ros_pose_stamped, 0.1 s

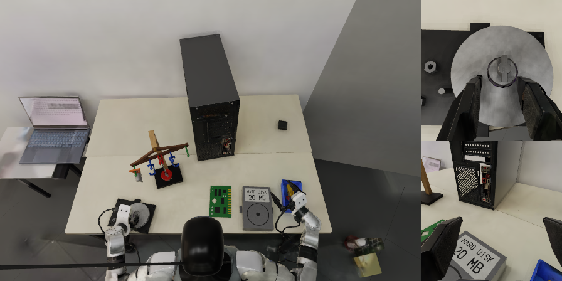R 280 -297 186, 85 52 -8, 52 -85 4, 81. L 212 325 57, 62 -11 -78, -17 -99 1, 34. Camera -83 -37 1147, 53 2 -85, -1 -100 -3
right_pose: {position: {x: 0.2800, y: -0.2965, z: 0.1856}, orientation: {x: -0.703, y: -0.213, z: -0.657, w: 0.171}}
right_gripper: {position: 0.0808}
left_pose: {position: {x: 0.2116, y: 0.3255, z: 0.0568}, orientation: {x: 0.939, y: -0.079, z: 0.333, w: 0.033}}
left_gripper: {position: 0.0340}

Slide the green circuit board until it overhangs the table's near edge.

right_pose: {position: {x: 0.2800, y: -0.2963, z: 0.1854}, orientation: {x: -0.703, y: -0.213, z: -0.657, w: 0.171}}
right_gripper: {position: 0.0815}
left_pose: {position: {x: 0.2008, y: 0.3261, z: 0.0830}, orientation: {x: 0.940, y: -0.083, z: 0.330, w: 0.032}}
